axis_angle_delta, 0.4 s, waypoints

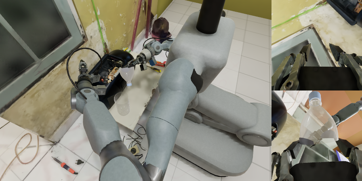R 324 91 335, 26 96 9, -68 12 72, 89. L 521 229 390, 75 -62 -23, 9 44 -90, 55. Camera 7 528 921, 26 -47 -84, -87 -48 0

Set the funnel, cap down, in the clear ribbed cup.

right position: -3.1 4.0 1.0; rotation: -0.63 -0.67 0.40 8.9; gripper: 5.6
left position: 0.1 0.0 0.2; rotation: -0.19 -0.17 -0.97 0.9; gripper: 5.6
